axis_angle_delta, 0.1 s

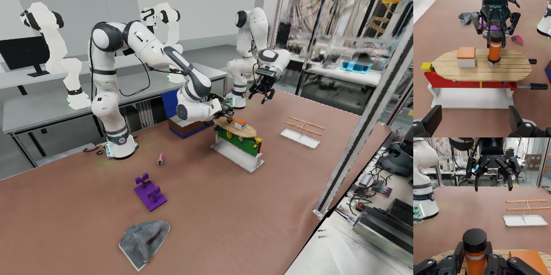R 389 -1 269, -6 93 -36, 100 7 2, 31. L 416 185 295, 6 -75 -66, -100 -8 0, 85. Camera 1050 -716 775, -63 52 -58, 64 77 0

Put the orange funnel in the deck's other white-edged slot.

right position: -0.1 0.0 -0.3; rotation: -0.75 0.64 -0.16 0.2; gripper: 1.8
left position: 0.0 0.0 0.0; gripper: 8.5
